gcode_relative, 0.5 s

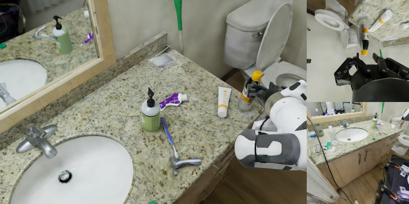R 723 172 194, 87 21 -45, -23 97 1, 57. Camera 8 336 879, 60 18 -78, 30 -95 1

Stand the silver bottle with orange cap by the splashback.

G91 G1 X17.9 Y4.6 Z-8.8 A0.2 B-0.1 C0.0 S57.0
